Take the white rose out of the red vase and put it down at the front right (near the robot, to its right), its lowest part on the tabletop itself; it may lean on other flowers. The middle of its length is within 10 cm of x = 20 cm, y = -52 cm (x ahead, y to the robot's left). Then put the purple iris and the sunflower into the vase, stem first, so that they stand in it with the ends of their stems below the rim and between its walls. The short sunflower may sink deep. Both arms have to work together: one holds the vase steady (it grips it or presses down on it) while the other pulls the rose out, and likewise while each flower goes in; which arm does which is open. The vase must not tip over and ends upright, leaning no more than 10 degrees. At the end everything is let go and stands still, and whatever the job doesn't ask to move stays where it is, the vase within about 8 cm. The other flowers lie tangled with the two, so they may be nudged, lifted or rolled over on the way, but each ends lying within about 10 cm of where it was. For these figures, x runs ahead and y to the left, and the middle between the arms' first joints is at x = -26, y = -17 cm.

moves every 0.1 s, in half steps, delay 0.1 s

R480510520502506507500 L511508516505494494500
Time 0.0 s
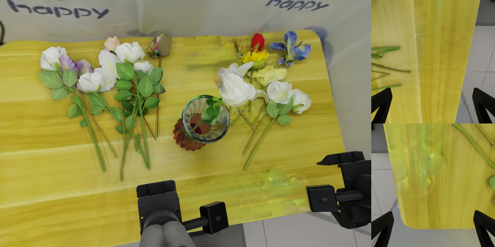C578 R598622240499600501487499599090e660538195 L507624225498600498515499401089e462537166

R457522535505512514500 L523514533513486487500
R444530545506516518500 L529518538515484484500
R461526518500510513500 L519516518507490491500e503512515
R461522520502512514500e484528523 L517516521507488491500e505510514
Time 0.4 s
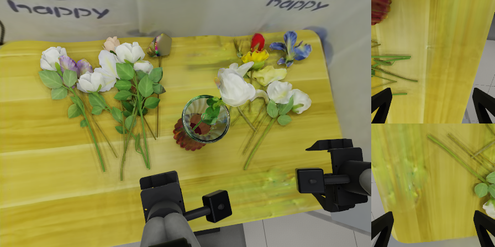C578 R590626247490599506494493600090e658544199 L511627230506600505523504403089e461540168

R456522534505516516500e483534525 L519512538515484487500
R449520549509516517500 L523512548519484485500
R446518547510516520500 L524526531515484484500
R446528539507518523500 L525528532518482481500
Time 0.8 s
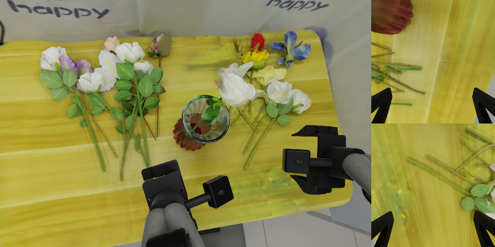C578 R580628258477596516509486599090e655554203 L515630239515597520535513407089e461545169

R459526529505516519500 L518520532515486484500e502518507
R457520532507516521500 L516522528515484484500e502514504
R448516541510518526500 L515518539520480480500
R462512529505512519500 L512506537518486486500
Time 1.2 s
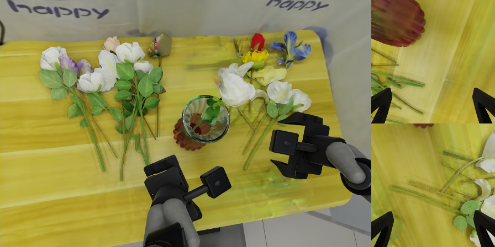C578 R574630267468591526522480596090e652563204 L519633245523592533546519413089e461550169

R464514520504512521500e490540497 L508518522515486484500
R460506535510516526500 L511518529522482479500
R458500544517520531500 L507522533524480476500
R460500532513518533500 L498524526523478477500
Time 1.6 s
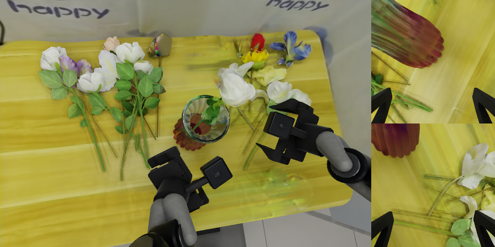C578 R567630275457582538535476591090e650573203 L522635251532582548557524422089e461556168

R466498524513516533500 L497516523524480476500e500524487
R473492525515518532500 L498514519524480476500e501526486
R476484517515516532500 L493512515524480476500
R477480510514514534500 L497512508522482474500
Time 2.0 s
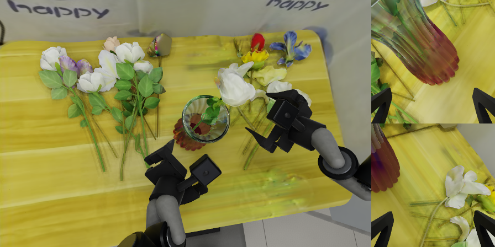C578 R563628282446566553551475583090e649583198 L523636256538565566571525434089e461561165

R479470504516514535500 L491506508522482474500
R484468501514514534500 L489502507525482474500
R485466491513510535500 L492498501525482474500
R489460489516510535500 L492496494525484474500
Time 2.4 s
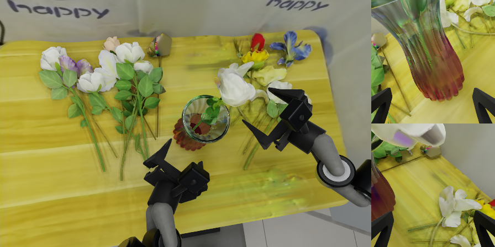C578 R560620283438545565563479575090e649590191 L522636257540544580583521448089e461568161

R488458480516510535500 L495490491525486474500e507546468
R487460475513508535500 L495488491524486473500e510550465
R487460472511506534500 L502488481522486472500
R488462473509504530500 L507488478517490475500
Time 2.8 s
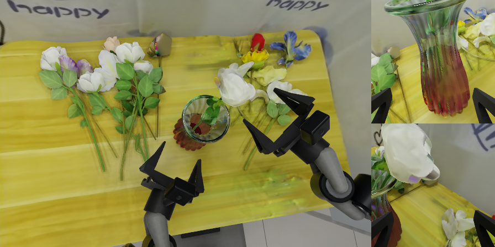C578 R557611280434521572571487569090e649596184 L521632256539521590590513458089e462575156

R488468476506502525500 L503488487515492481500
R489476481505502519500e485528471 L496488495513492487500e510530475
R488478486505502516500e481528475 L498490496509494489500e511532473
R485482486503500515500 L506494489506496489500
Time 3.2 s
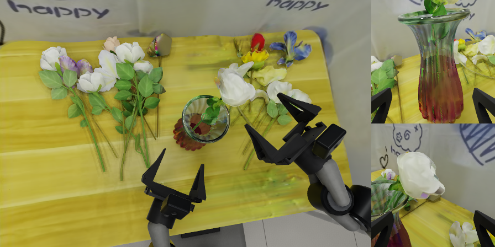C578 R556606276433509574574494567090e647600179 L520629254535508593593507464089e464580152

R487484487501498511500 L509494489506498489500
R489486489503498510500 L505494494506498492500
R489488489503500510500 L501492498505498494500e510524477
R490490490501500508500 L500492500504498495500e512526471
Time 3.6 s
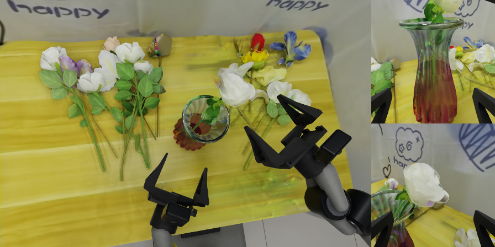C578 R554603275433503574574497567090e646602177 L521626253534502594594503466089e466584148

R490492490499498507500 L508498493502500494500
R492488491501498508500 L509506492499500494500
R492490491501500506500e488514486 L504500498
R493494492e490514487 L503496500e511518483
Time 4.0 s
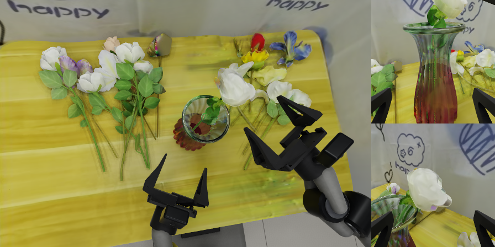C578 R553601274433500574574499567090e645603176 L521626252534501594594501466089e467587145

R495498494 Le511518483
L504504498
R497502498 L505508496
L504504501
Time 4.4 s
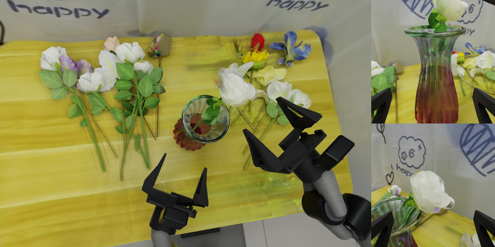C578 R553601274433499574574499567090e644604175 L522626251534500594594501466089e468588143

R497502498
hold
hold
hold
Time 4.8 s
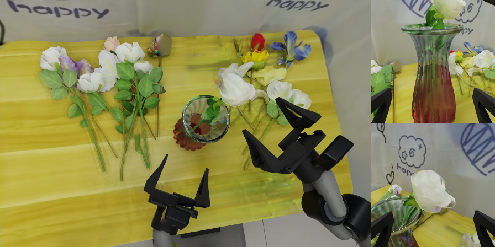C578 R553601273433500574574499567090e643605176 L522626252535500594594500465089e469590143

hold
R487502513 L507500523501500498491
R475504529 L517502546501500498491
R466504537 L520500562501498498495e545560510
R465496539 L524494564e551560512
R469494534 L521498554
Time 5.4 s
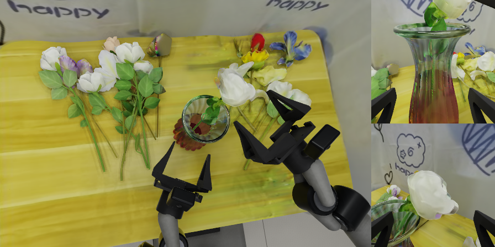C578 R547602280433500574574500567090e637607179 L526627263534500594594500466079e475597146

R472498529e461514518 L520506543
R477500523e464514510 L516498538
R486498515 L512492524e531528499
R493502515 L509498517e533530493
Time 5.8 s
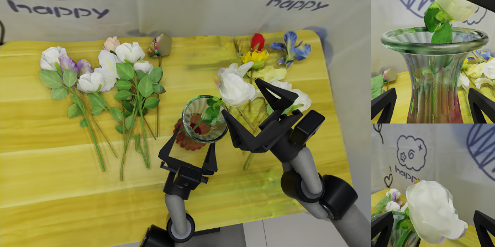C578 R543603283433500574574500567090e631609182 L528627270534500594594501466079e481603148

R492502514 L507504513
R489498514 L512504514
R491496511 L507504513
R491498508e483508499 L507500513e522516502
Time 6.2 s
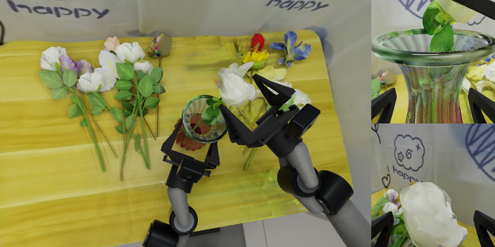C578 R542602286433500574574500567090e629609183 L529628272533500594594499467079e485607148

R492502507e481508498 L507496513e524518498
R494500508 L504500511
R497506508 L507504508
R495506506 L505504506
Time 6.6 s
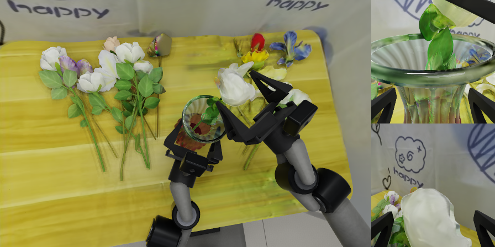C578 R540602287433500574574500567090e627610184 L531627275534500594594499466079e488609149

R496502505 L502504504
Le508506499
Le507506498
hold
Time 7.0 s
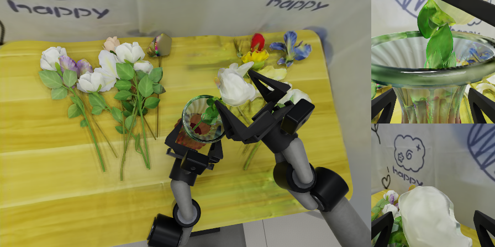C578 R540603287433500574574500567090e626610184 L531627275534499594594500466079e489609150

hold
hold
hold
hold
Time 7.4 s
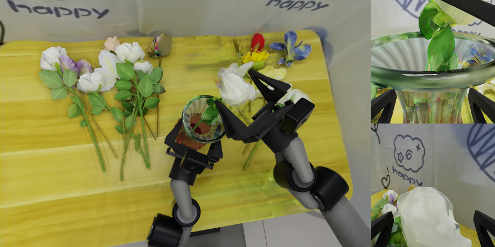C578 R540603287433500574574500567090e626610184 L531627275534500594594500466079e489609149

hold
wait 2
R500500500500500503495 L500500500500500500495
R500500500500500503495 L500500500500500500495
R500500500500500500490 L500500500500500500490
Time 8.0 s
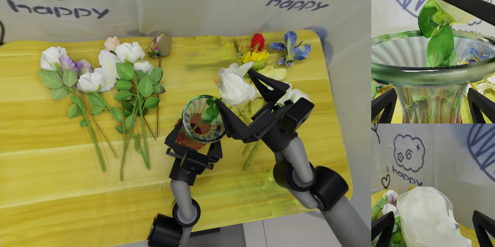C578 R540603287433500574574500567084e626610184 L531628275534500594594500466074e489609149

R500498500500500500490 L500498500500500500490
R501498498502500501490 L500500500500500500490
R501500498500500500490 L500500500500500500490
R500500500500500500490 L500500500500500500490
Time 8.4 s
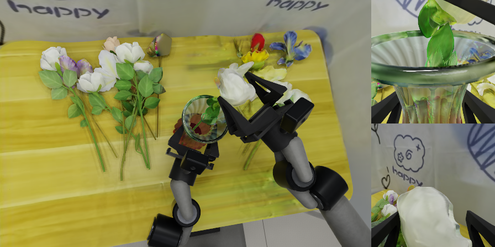C578 R540603287433499574574500567066e626610184 L531628275534500594594500466062e489609149

R500502500500500500490 L500500500500500500490
R500502500500500500490 L500500500500500500495
R500500500500500500490 L500500500500500500495
R500500500500500500490 L500500500500500500495
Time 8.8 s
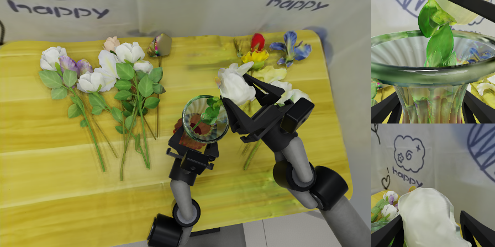C578 R540603287433499574574500567059e626610184 L531628275534500594594500466062e489609149

R500500500500500500495 L500500500500500500505
R500500500500500500495
R505472509496502499495
R511446519493504499505
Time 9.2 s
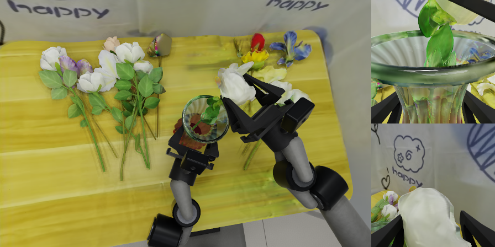C578 R540602288433501574574500567058e626610185 L531628275534500594594500466062e489609149

R509444517494504501500
R508440519496506502505
R510440523492506501500e478496526 Le512508494
R510446520494506501500e478500518 Le513508493
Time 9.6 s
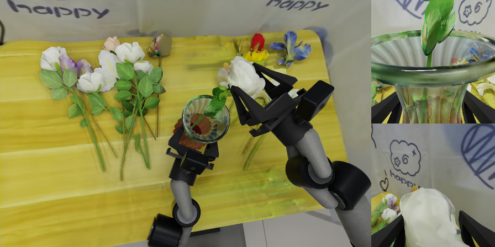C578 R543591292436506577577504564056e624608190 L531628275534500594594500466062e490610149

R508434519496506502500
R506438518492506501500
R511444519494506501500
R508432519499504502500
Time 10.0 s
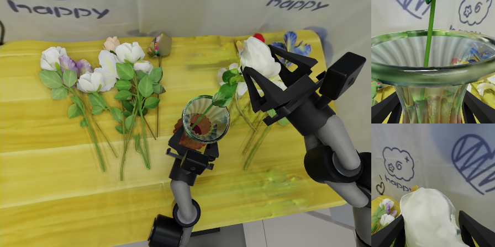C578 R544580295438509578579507561056e619607195 L531628275534500594594500466062e491610148

R510438520493506499500e457490532
R509446517494506501500e456496524
R505432516498504503500
R508436522493504499500 Le512508494
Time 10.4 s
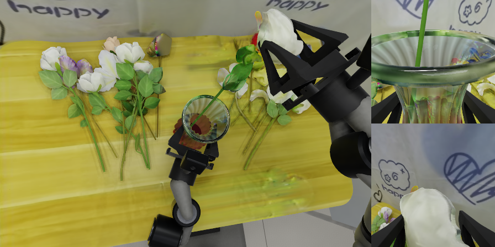C578 R546572298440513579580509559056e614605200 L531628275534500594594500466062e491611148

R508440519496506502500 Le512508494
R506440515496506502500e449482529
R505456514492504501500e443482527
R511448519494504501500
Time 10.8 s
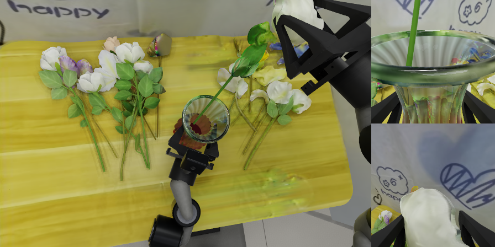C578 R548561302444517581583513555056e607601207 L531628275534500594594500466062e492611148

R501460508
R501472508497502500500
R504478508e465486513
R507476511496504499500e465486513
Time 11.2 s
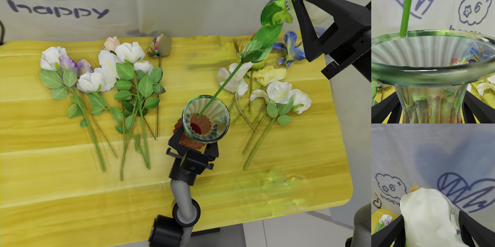C578 R549556304445519581583513554056e602598210 L531628275534500594594500466062e492611148

R501474506
R501476506
R505486506497502500500
R506492505
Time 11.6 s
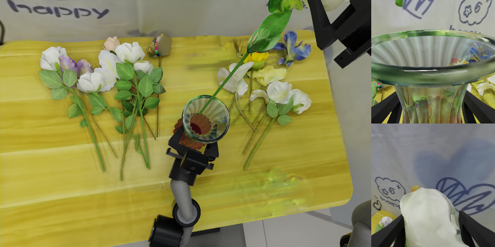C578 R549552305445519581584514553056e598595212 L531628275534500594594500466062e492611148

R502488504
R502486504497502500500e481490505
R502488504e478490506
R499490502
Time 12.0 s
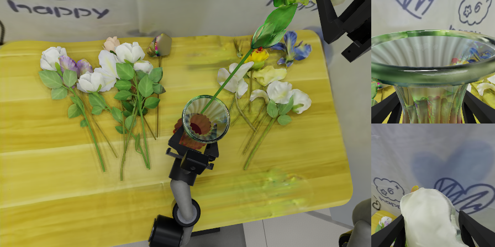C578 R550550306446520582584515552056e596594213 L531628275534500594594500466062e492611148

R502496501
hold
hold
hold
hold
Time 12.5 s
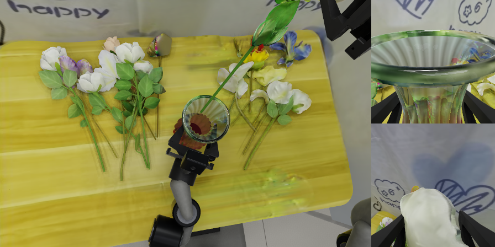C578 R550550306446520582584515552056e595594213 L531628275534500594594500466062e492611148

hold
hold
R528498499 L500500500500500500519
R558498500 L500500500500500500519
R564496499 L500500500500500500514
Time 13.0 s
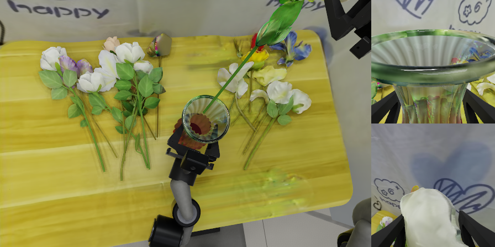C578 R557550306447521582585516551056e598594213 L531628275534500594594500466079e492611148

R556506496
R559510493
R560512498
R547538498496498495500 L494498482
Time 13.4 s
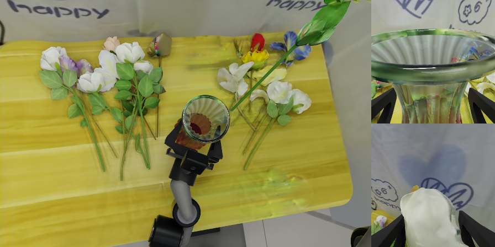C578 R568549306447520583585515550056e606595212 L531628275534500594594500466079e492611146

R539554495493494489500 L487498465
R552558498493498489500e574510479 L482502455
R548560500493498489500e572508475 L480510457
R547564501493498489500 L478508460
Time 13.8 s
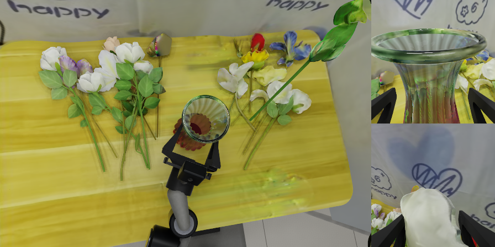C578 R575558305445526579583513554056e616597209 L529627268535500594594501465079e490610141

R550572501490498490500 L477506462
R531550499493500492500 L482506474e498496473
R528546499493500492500 L479512481493490502500e501498476
R536552500493500492500 L474518482488484506500
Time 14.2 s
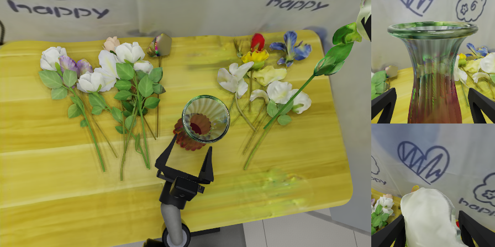C578 R583569306447534578584510553056e625598205 L525629263533502594594500467079e488608136

R547568498490500490500e558498471 L468520480485480506500
R532552497493500492500e547496478 L474518485491488505500
R536546500495502491500 L471518492489486504500
R540550501492502491500 L457522497486482505500e521510483
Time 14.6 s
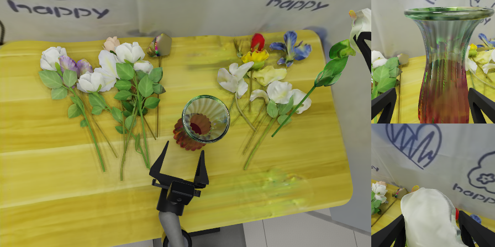C578 R590578306449540576585508553055e632597201 L521633260524511597597502476079e489608132

R550566498489502489500 L450522496484480505500e528514481
R532550497491500493500 L470516497490486500500
R532546497492500491500 L472514501490486500500
R540552498490502490500 L455516506487482500500
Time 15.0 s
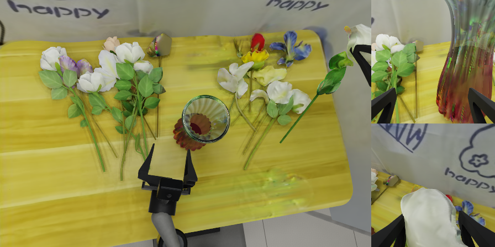C578 R598589305452549572585507552055e638597198 L512638260512522597599503487079e493610130

R550564498489504489500 L443516509484478501500e530518501
R532548497492502494500 L461506508492484501500e538520497
R532544497492502491500 L467504510493486499500
R540550498490502490500 L460518509487484497500
